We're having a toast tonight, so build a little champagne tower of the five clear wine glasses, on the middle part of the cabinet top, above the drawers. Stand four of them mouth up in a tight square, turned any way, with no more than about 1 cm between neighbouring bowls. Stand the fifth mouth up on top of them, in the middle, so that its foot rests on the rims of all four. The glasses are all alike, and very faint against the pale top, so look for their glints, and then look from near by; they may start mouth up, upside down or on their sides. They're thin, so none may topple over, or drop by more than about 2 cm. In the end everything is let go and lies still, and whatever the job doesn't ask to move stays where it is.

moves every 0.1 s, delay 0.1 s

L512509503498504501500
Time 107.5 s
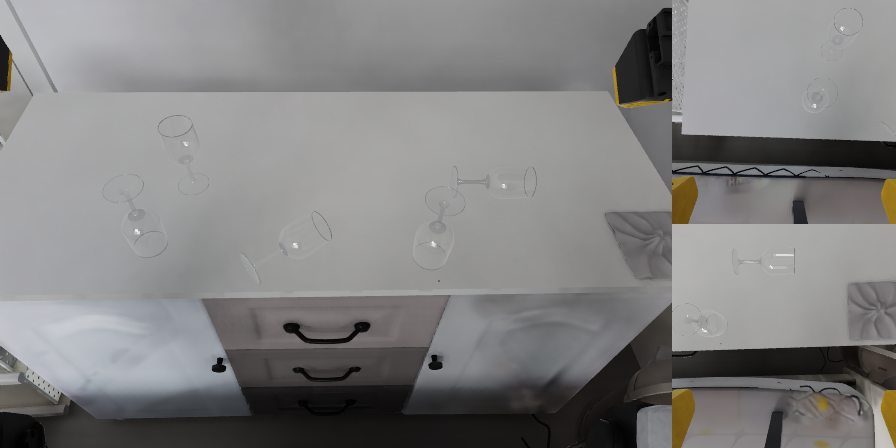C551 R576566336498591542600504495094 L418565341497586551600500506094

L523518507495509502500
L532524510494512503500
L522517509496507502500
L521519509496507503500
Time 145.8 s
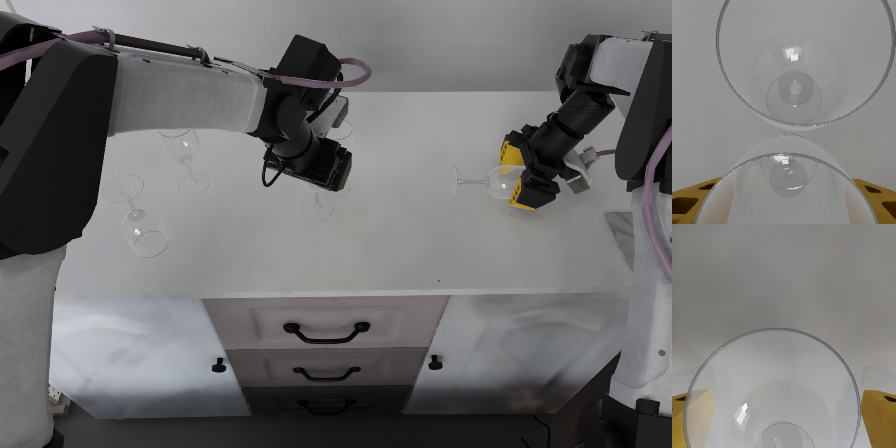C551 R576646390460592500492496400073 L499633382520586547592501460057

R500496501
R500496501
R500497501
R500497501
R500497501
R500497501
R500497501
R500497501
R500497501
R500497501
R500497501
R500498501
hold
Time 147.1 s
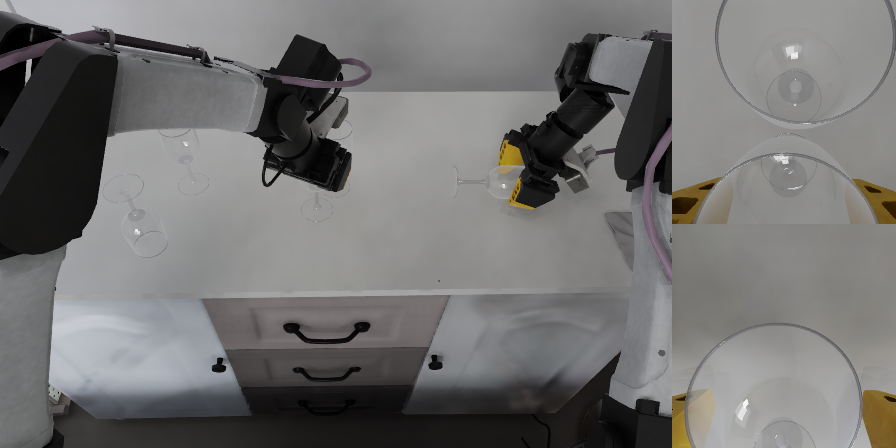C551 R576645390460592500492497400073 L499633382520586547592501460057

hold
hold
R500500500500500500495 L500500500500500500519
R500500500500500500495 L500500500500500500519
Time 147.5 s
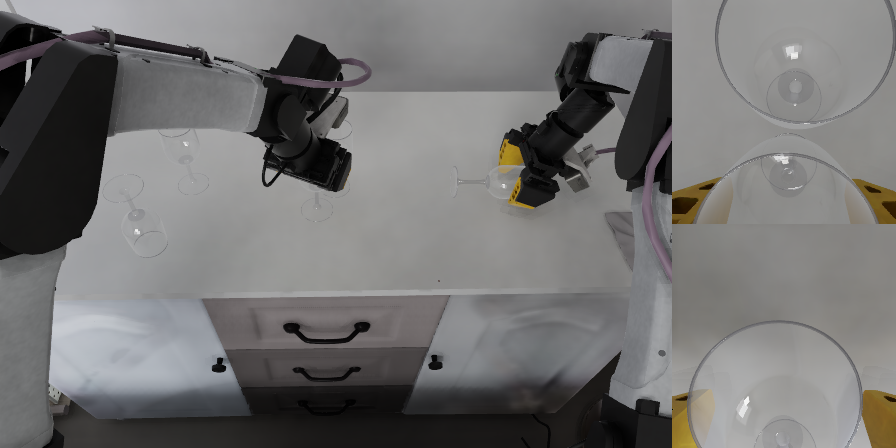C551 R576645390460592500492497400071 L499633382520586547592501460064

R500500500500500500490 L500500500500500500511
R500500500500500500490
R500500500500500500490
R500500500500500500490
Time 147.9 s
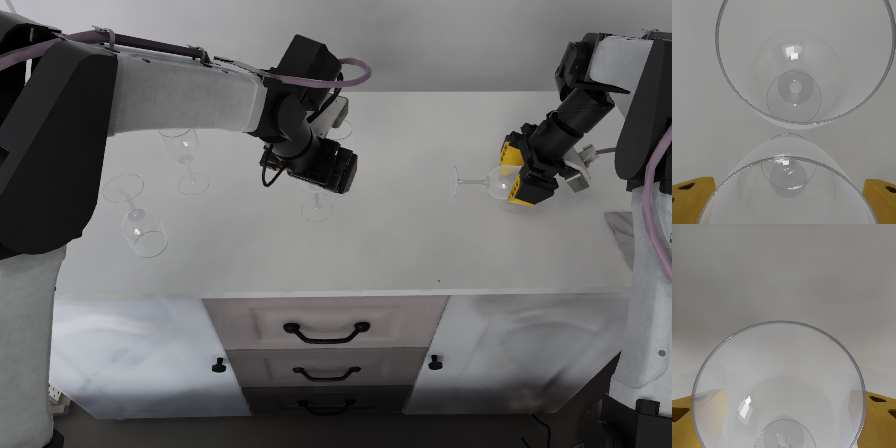C551 R576645390460592500492497400057 L499633382520586547592501460075

R500500500500500500490
R500500500500500500490
R500500500500500500495
R500500500500500500495
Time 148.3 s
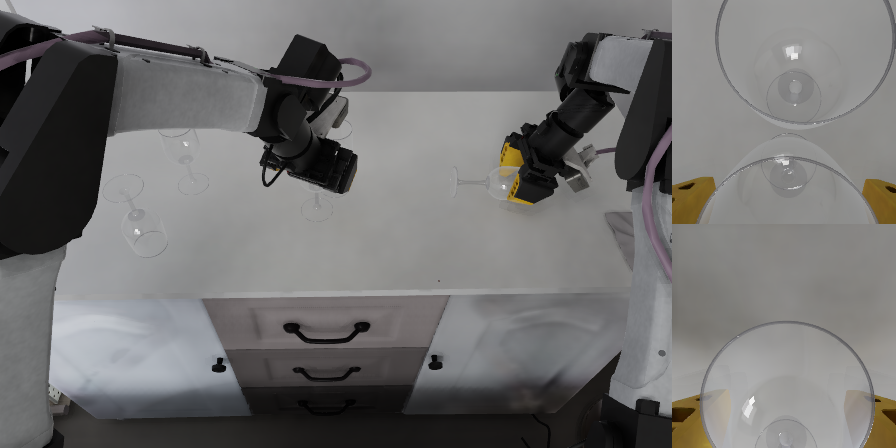C551 R576645390460592500492497400056 L499633382520586547592501460075

R498485500500499499495 L497484494500500500506
R495470499501498499505 L494468487500500500506
R483465500507494496500 L490455486502499499508
R472463505514490494500 L488441490505498497505
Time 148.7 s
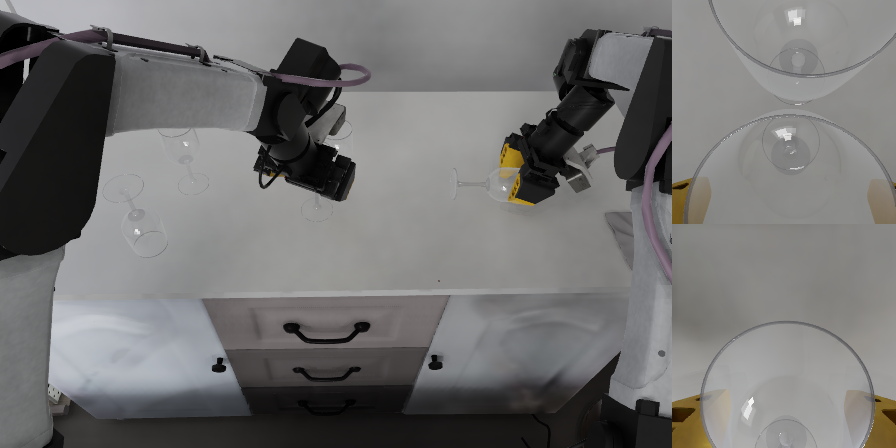C551 R573639389462593501496499400056 L496629377517589542592502460084

R471472500512490495500 L488447493506497496500
R475486495508490495500 L477463494505495497500
R483498493506491495500 L465477494503493498500
R487501493507490493500 L453486489500491499500
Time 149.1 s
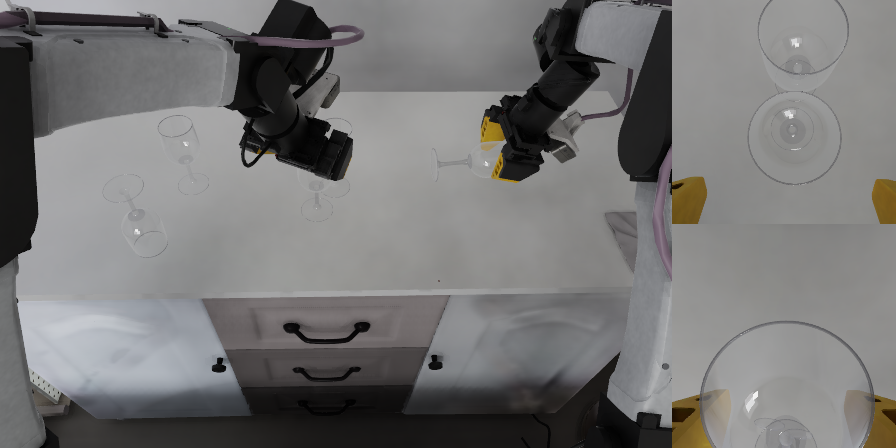C551 R563631389466594509505511401056 L494618375518587546592501461085

R491500495505492495500 L459491492500491499500
R492496497506491495500 L460492492500492499500
R494497498508490494500 L459492489500492499500
R494498497509489493500 L451491488500490499500
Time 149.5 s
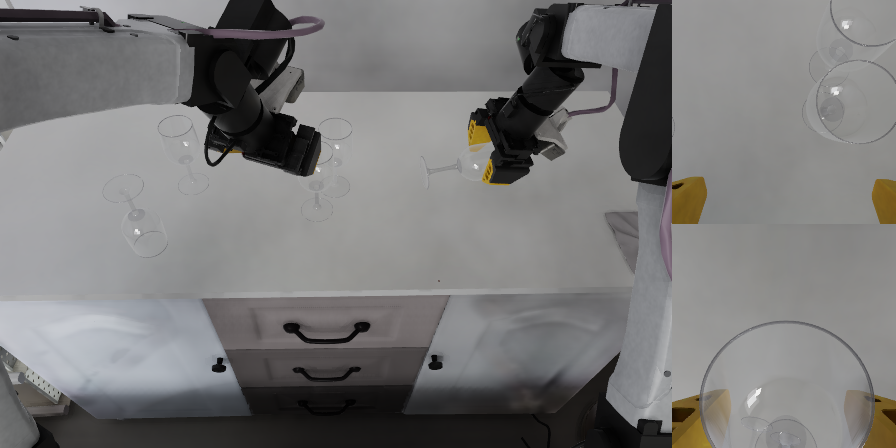C551 R559630388470594513514518403056 L481617374514587547595502469085

R495498497507490494500 L460491490501492499500
R495498497507490494500 L462492489500493499500
R495499498508490494500 L459494487499493499500
R494499497509489493500 L452494486499491499500
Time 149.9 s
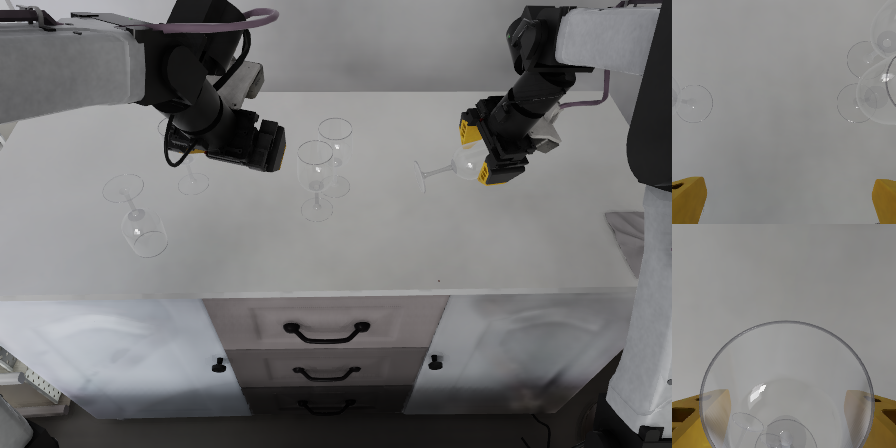C551 R556628387474594520525526407056 L469615372510587548598502478085

R495499497506490494500 L462494488500494499500
R495498497506490494500 L464494487500494499500
R495499498508489493500 L461496485499494499500
R493499497509488493500 L454496484499493499500
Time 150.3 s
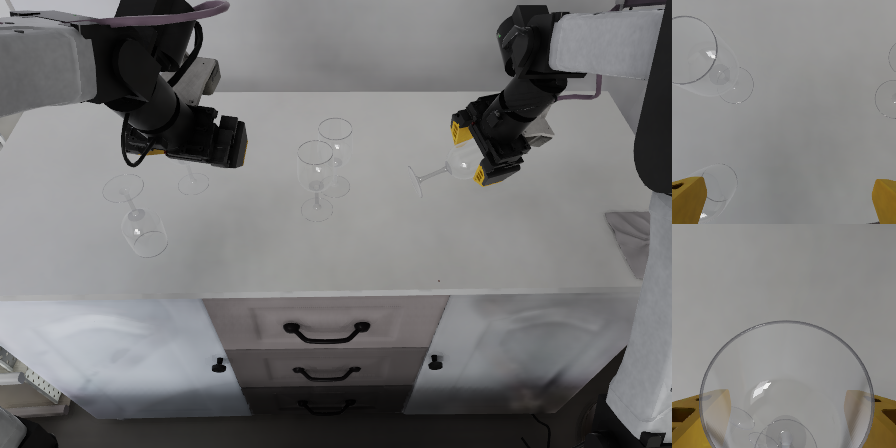C551 R552627387476594526535533412056 L456613371505587549599502487085

R495499497507490494500 L464496487500495499500
R495499498507490493500 L466496486500496499500
R494499498508490493500 L464498484499495498500
R492498498509488492500 L456498483499494498500
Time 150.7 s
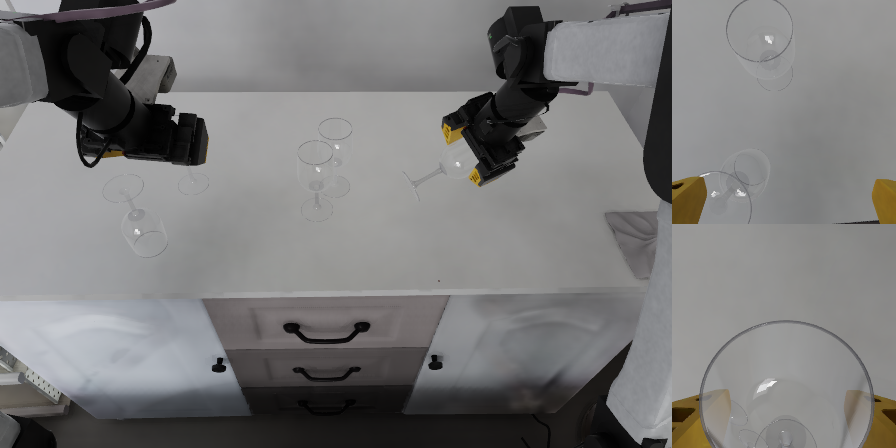C551 R549626386478592532545539420056 L443611369501587549600502495085

R489497497512485490500 L466509485500495499500
R488496497514483489500 L478522487
R488496496514482488500 L491521490
R488496496514482487500 L495513491
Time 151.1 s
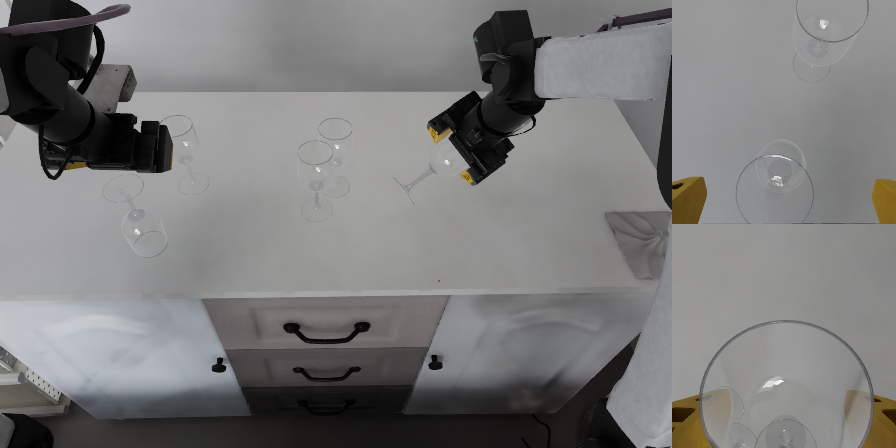C551 R543623384479588544560547435056 L434615367498587549600502501085

R489497496515482486500 L497505494
R489498496515482486500 L497504494
R490498496515482486500 L497504494
R490499497515482486500 L497504494
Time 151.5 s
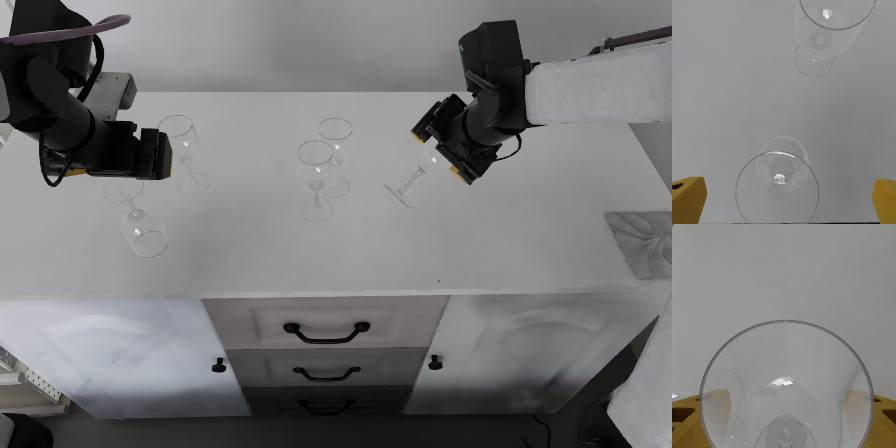C551 R536621382479579557577550460056 L434616366499588548600502500085

R491499496515482485500 L498502495
R490499496514482485500 L499498498
R491500496514482485500 L500496499
R491499498515481485500 L499498500
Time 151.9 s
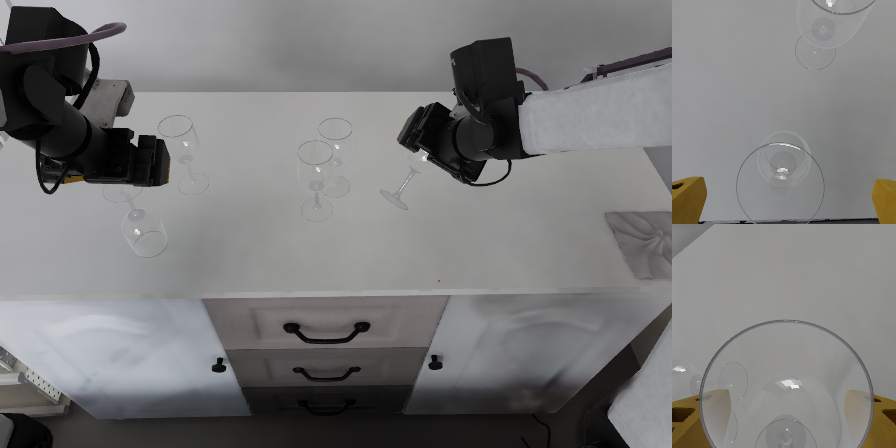C551 R532619381476572566586546481056 L434616365500587549600501500085

R492500497515481485500
R491501497515481485500
R490501496515481486500
R488501496515480486500
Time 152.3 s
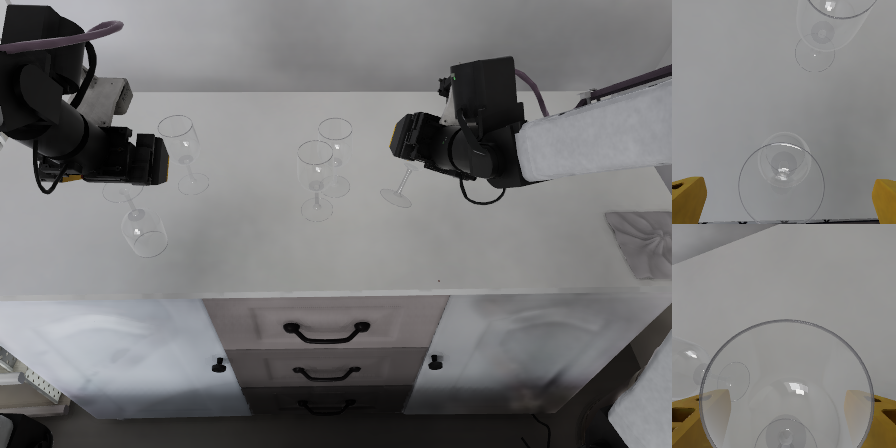C551 R529619380473562574593536504056 L433616365500587549600501500085

R487501495515479486500
R486500495515479486500
R485501494515478487500
R484502494515478487500
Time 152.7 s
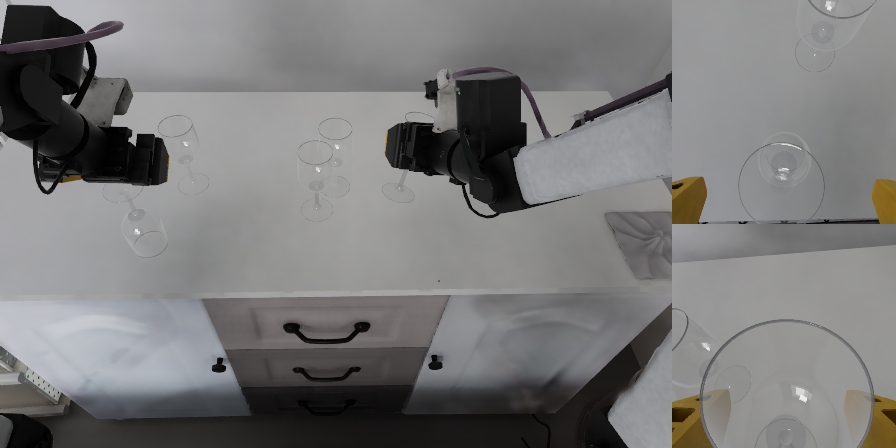C551 R527617379466551579594522526056 L433616365500587549600501500085

R483508495513479487500
R483515495511481487500
R485525497506486490500
R488533497500490492500
